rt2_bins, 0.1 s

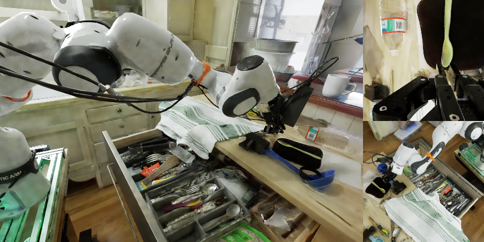R 886 -231 95, 68 0 -74, -72 -24 -66, 13. Camera 273 -598 417, 40 80 -45, 90 -43 4

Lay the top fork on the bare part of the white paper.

0 119 130 129 133 131 119 217
